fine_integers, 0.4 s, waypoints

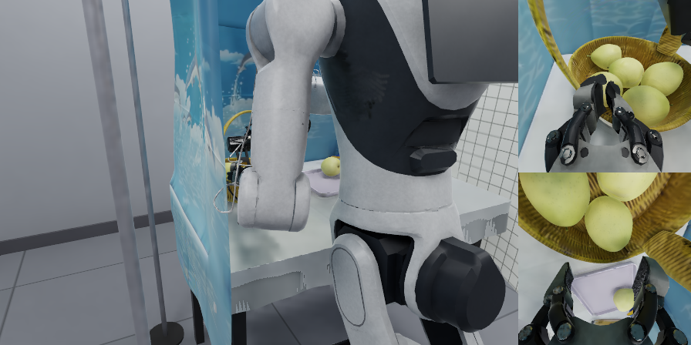R 470 19 109, 20 4 -98, 97 -17 19, 88. L 437 178 108, 98 -10 -15, -10 -99 -1, 0. Camera -563 546 507, 85 -38 -35, -41 -91 0
46970,1927,10907,23165,19535,2712,8770,43711,17755,10838,23403,-1266,20048,0

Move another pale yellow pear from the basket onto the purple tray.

48370,5337,11165,22466,20388,1788,8658,43604,17799,10545,23483,-1257,19960,0
